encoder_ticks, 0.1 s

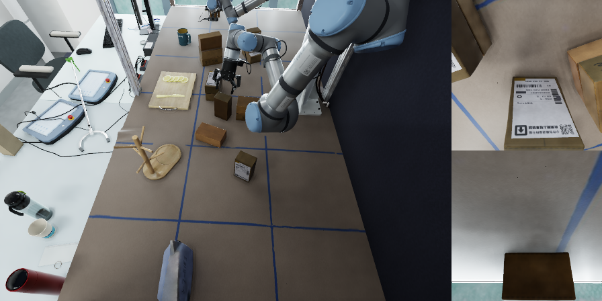R joints 67 -79 60 -78 77 -66, 563 -982 70, -1 -86 -52, 100 -1 0, 88. L joints -27 -141 -99 -53 -90 46, 439 141 160, 18 43 -89, -92 39 0, 87. Camera 408 1111 1003, 1 -57 -82, -100 -3 1
2808,1151,2733,1164,2924,1301,88,1735,447,922,1444,1023,2568,87

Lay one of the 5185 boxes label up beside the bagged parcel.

2808,1151,2733,1164,2924,1301,88,1775,392,983,1523,1110,2526,88
